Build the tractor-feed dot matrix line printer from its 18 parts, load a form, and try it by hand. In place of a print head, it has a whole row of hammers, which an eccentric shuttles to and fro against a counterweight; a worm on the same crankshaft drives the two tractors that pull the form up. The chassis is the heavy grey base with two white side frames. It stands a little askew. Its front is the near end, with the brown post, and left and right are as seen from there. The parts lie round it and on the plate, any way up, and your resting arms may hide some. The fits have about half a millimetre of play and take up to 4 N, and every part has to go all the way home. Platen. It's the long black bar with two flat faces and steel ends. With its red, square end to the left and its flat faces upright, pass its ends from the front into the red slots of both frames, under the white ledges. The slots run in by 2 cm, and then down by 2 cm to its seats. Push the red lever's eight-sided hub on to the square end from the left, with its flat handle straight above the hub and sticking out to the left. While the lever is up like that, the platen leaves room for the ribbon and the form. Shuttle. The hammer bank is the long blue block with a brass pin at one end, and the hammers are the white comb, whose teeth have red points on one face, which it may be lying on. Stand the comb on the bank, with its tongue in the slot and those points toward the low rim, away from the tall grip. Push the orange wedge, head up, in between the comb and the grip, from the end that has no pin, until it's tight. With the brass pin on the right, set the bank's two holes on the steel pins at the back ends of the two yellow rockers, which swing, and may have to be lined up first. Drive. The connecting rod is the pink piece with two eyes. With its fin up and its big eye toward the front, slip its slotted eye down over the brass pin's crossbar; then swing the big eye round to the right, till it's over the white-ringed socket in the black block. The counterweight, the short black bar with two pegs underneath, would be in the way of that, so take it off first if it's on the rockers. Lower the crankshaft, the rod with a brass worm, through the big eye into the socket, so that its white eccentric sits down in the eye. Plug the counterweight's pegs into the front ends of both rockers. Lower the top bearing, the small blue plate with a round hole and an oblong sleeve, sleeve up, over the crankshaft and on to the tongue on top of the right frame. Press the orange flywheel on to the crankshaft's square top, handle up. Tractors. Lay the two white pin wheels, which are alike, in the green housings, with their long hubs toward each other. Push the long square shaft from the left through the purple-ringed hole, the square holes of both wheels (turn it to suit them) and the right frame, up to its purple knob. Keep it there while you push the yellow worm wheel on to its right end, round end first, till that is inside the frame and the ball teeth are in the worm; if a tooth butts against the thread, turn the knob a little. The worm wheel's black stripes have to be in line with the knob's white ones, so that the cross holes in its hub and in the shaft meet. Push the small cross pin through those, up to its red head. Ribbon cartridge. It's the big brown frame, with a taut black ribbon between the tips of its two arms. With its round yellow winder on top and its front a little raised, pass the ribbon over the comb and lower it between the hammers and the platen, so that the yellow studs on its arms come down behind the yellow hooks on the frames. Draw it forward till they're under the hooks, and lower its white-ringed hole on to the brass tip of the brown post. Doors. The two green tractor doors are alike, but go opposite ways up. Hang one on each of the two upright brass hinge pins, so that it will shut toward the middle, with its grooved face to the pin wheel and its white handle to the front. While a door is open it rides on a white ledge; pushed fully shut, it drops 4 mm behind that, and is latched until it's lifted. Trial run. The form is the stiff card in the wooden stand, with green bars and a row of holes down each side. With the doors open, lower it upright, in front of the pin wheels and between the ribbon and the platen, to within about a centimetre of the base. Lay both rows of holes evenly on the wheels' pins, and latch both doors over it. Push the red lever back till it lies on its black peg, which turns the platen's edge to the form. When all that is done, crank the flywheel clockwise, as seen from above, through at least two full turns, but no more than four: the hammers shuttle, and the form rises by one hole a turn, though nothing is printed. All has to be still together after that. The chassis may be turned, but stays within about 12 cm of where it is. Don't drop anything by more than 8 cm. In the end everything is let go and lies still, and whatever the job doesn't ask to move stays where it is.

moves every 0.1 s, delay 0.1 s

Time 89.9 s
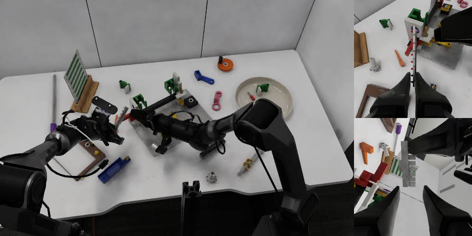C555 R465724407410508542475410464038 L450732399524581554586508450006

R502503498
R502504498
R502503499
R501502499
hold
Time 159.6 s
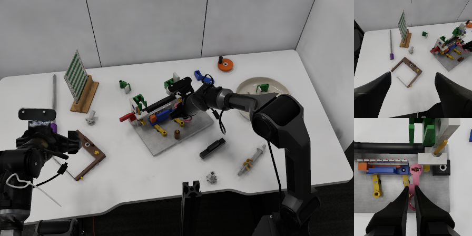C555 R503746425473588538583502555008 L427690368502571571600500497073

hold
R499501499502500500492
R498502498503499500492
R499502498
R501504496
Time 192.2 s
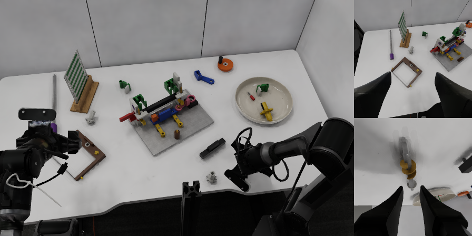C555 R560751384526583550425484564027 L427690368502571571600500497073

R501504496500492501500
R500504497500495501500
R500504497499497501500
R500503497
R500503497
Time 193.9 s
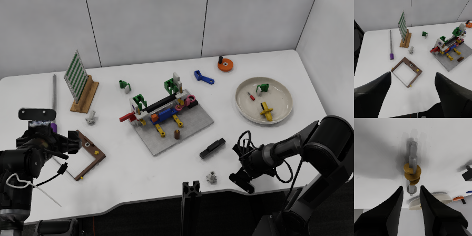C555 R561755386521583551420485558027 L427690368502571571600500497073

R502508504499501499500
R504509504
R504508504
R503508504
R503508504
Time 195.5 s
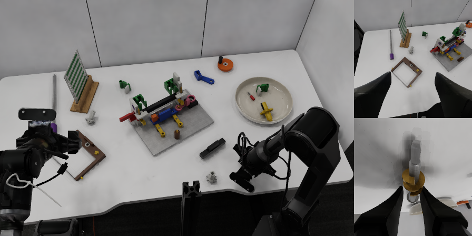C555 R563761388523583550420486559027 L427690368502571571600500497073

hold
R499499500500500500472
R499499500500500500472
R500500500500500500484
R500500500501500500485
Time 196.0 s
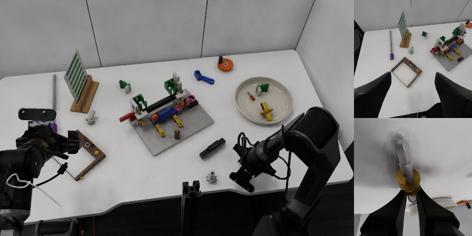C555 R563761388523583550420486559015 L427690368502571571600500497073

R500500500500500500485
hold
hold
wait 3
R500500500500500500515
R501500500500500500515
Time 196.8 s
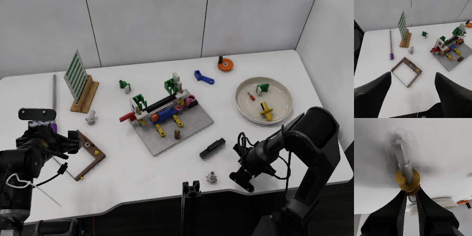C555 R563761389523583550420486559016 L427690368502571571600500497073

R498496498500500500511
R496492496
R495488494
R495485494
R495483494
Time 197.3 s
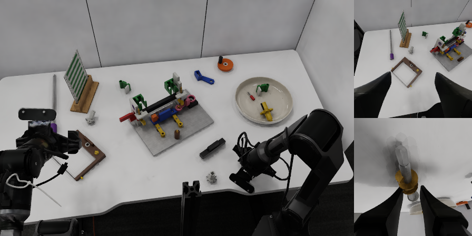C555 R562759386523584549420487558028 L427690368502571571600500497073

R494482495
R494481495
R494481494
R496487497
R497492500
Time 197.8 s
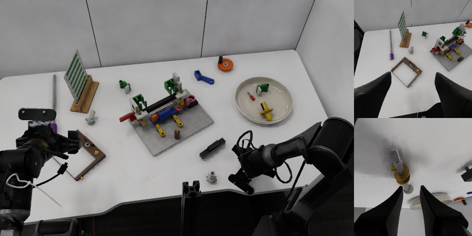C555 R561754383523584550420487559028 L427690368502571571600500497073

R498495502
R498495502
R498495503
R498495503
R498496502
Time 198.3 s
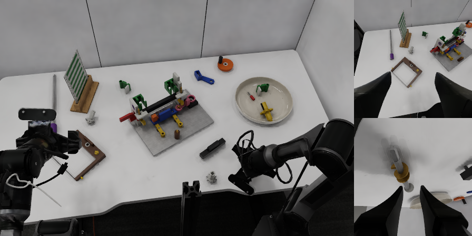C555 R561753383523584550420487559028 L427690368502571571600500497073

R499498501
hold
hold
hold
hold
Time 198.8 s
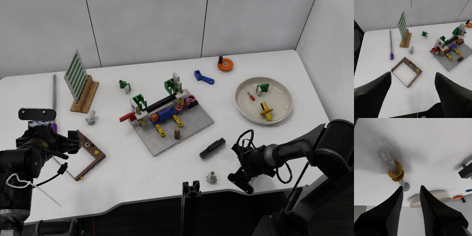C555 R560752383523583550420486559028 L427690368502571571600500497073

hold
hold
hold
hold
hold
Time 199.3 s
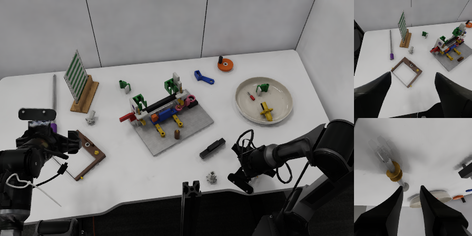C555 R560752383523583550420486559028 L427690368502571571600500497073

hold
hold
hold
hold
hold
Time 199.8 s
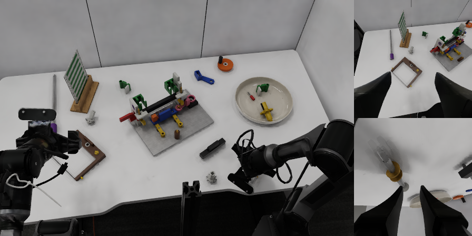C555 R560752383523583550420486559028 L427690368502571571600500497073

hold
hold
R501497502501504503500
R502494504502509505500
R503490505503514508500
R504488506504519510500
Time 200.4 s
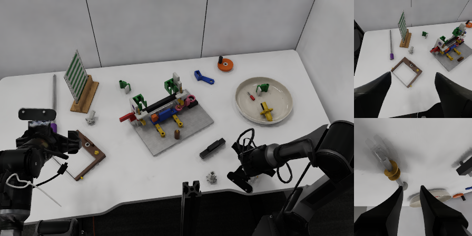C555 R560750384522583551423483561028 L427690368502571571600500497073

R505487506504521512500 L508496508498502498500
R505486506504522513500 L516493516497505496500
R505486505504521513500 L524491524495507494500
R505487504503520512500 L529491527494507493500
R505490503502516509500 L527492524494506493500
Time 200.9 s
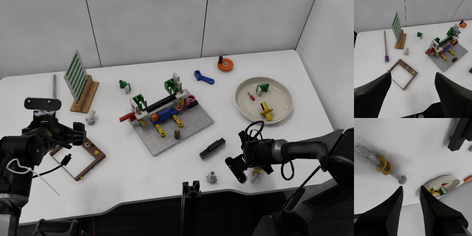C555 R561745387522584550445468577028 L431688373509573568600496492073

R504491503502515509500 L530494523494506492500
R504490503502516510500 L533496523493506492500
R504490503502515510500 L533498521493506493500
R504490502502515510500 L534499520492506494460
R504490502502515510500 L536501520492506494460
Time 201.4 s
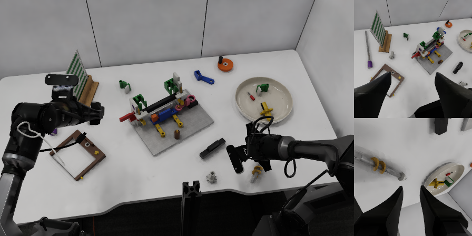C555 R562741388521585549464460584028 L442685384520576561598487484073

R503490502502515510500 L535502518492506494469
R503489502502515510500 L537504516492506494489
R503489502503515511500 L539504516492506494500
R503489501502515510500 L538505514492506495500
R503489501502515511500 L539507512492506495500
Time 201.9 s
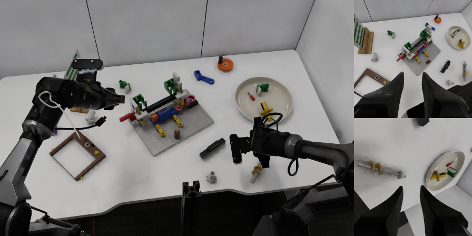C555 R563736389519586548488453588028 L458687394532581550595477477029

R503488501502515511500 L541508511492506495500
R503489501502514511500 L539509510492505496500
R503488501502514511500 L540510508492505496500
R502488501502514512500 L541511506492505496500
R502488501503514512500 L539511505492505497500
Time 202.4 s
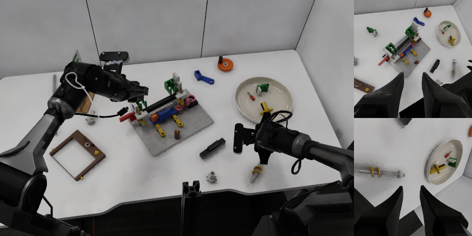C555 R564731389515587547511451586028 L473691400539583539591470473029

R502487501503514512500 L540513503492505497500
R502486501502514512500 L541514502492505497500
R501487501502514512500 L540514500492505497500
R501486500502513512500 L540515498492505497500
R501486500502513513500 L541516497492505498500
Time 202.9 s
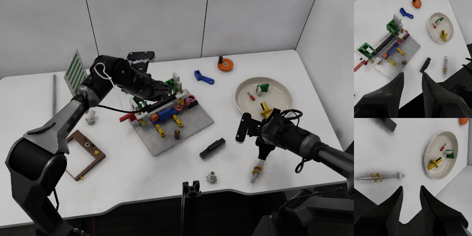C555 R564725390511587548533451581028 L489697403545585528588464470029

R501486500502513512500 L539516496492505498500
R500485500503513513500 L539518494492505498500
R500484500503513513500 L539518492492504498500
R500484500503513513500 L538518491492504499500
R500484500503512513500 L538518489492504499500
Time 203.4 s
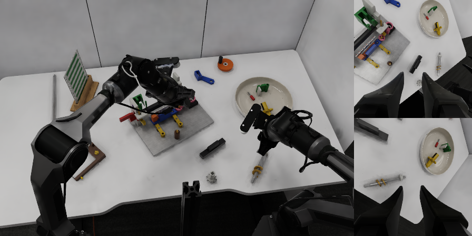C555 R565720389505587549553456572028 L505706403548586517585459468029

R500483499503512514500 L538520487492505499500
R499483499503512514500 L537519486492505499500
R499482499503512514500 L536520485492504499500
R499481499503512514500 L536521483492504499500
R499481499503511514500 L534520483493504500500
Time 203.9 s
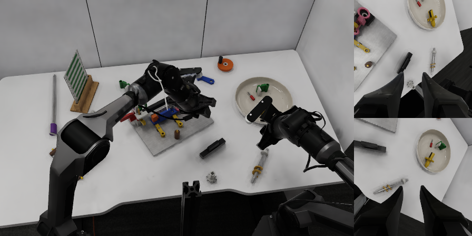C555 R565714388499586551569463562028 L519714401549587507583455467029

R499480498503511514500 L534521481493504500500
R498480498503511515500 L533522480493504500500
R498480498503511514500 L532522479493504500500
R498479497504510515500 L531523477492504500500
R498478496504510515500 L531523476492504500500
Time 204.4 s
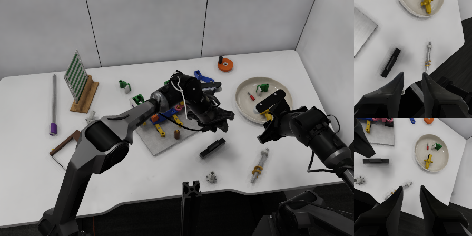C555 R565705387491583556584476549028 L534726395549587496582452467029

R498478496504510515500 L529522476493504500500
R498478496504509515500 L528523474493504501500
R498477496504509514500 L527523473493504501500
R497478496504508514500 L526523473493504501500
R497480496504507513500 L524522472493504501500
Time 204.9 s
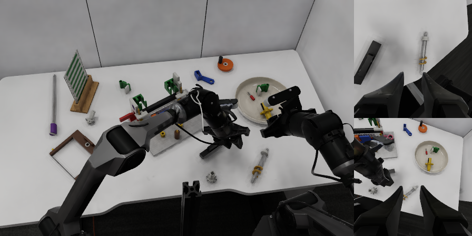C555 R564697384483577561592491537028 L546737387548587487580450468029

R498483497504505510500 L520519474494504501500
R498487498503504508500 L517516476494503501500
R498489499502504506500 L513512480495503501500
R499492501502503505500 L509506485496502501500
R499494501501502504500 L507504487497502501500
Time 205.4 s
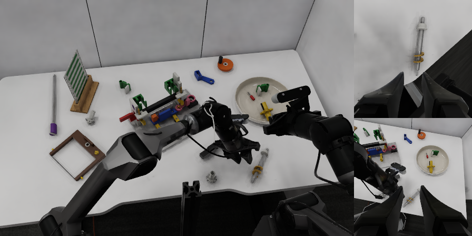C555 R564692382478573565595501531028 L553746379546586479580449468029

R499496502 L506503487497502500500
R499496502 L506504487497502500500
R500496502 L505504487497502500500
R500496503 L505503488
R500497502 L506502489
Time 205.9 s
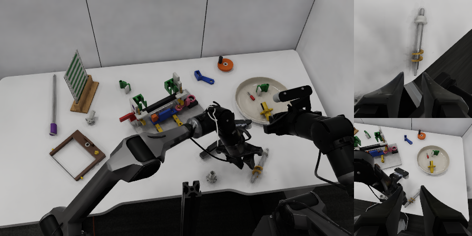C555 R563691382478573565595502530028 L555748377546586477580449468029

R499498502 L506502489498501500500
R500499502 L505501492
R500499502 L504499494
L503497495
L502496495
